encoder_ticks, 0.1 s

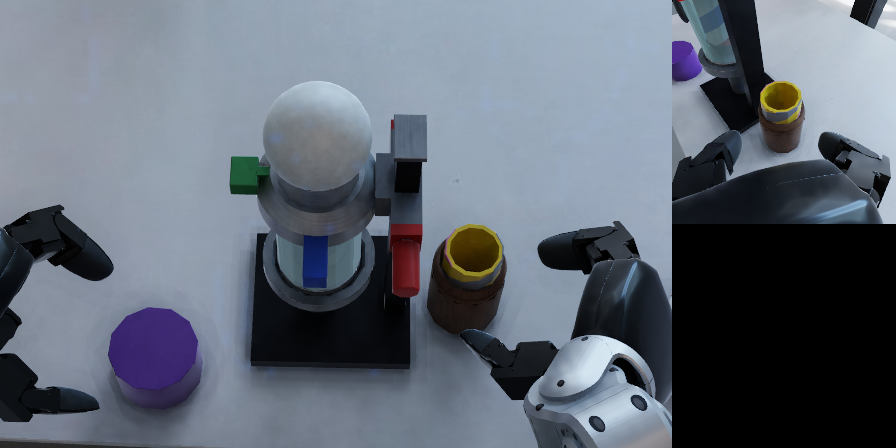R joints -30 -24 29 16 30 45 -46, 372 -112 62, 49 63 -60, 78 -62 -1, 68, tips -18 34 128, -20 113 126, -50 35 57. L joints -22 28 -9 23 21 9 -18, 339 157 67, 0 -71 -70, 100 2 -1, 78, tips 14 35 126, 14 124 135, 44 38 56. Camera 4 -1 863, 46 1 -89, 2 -100 0
1710,1773,2375,2232,2387,2564,1529,68,-18,34,128,-20,113,126,-50,35,57,1798,2372,1946,2309,2289,2154,1844,78,14,35,126,14,124,135,44,38,56

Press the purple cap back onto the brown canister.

1710,1773,2375,2234,2387,2562,1529,74,-18,35,128,-20,112,126,-50,35,57,1798,2372,1946,2309,2289,2154,1844,83,14,35,127,14,123,135,44,38,56
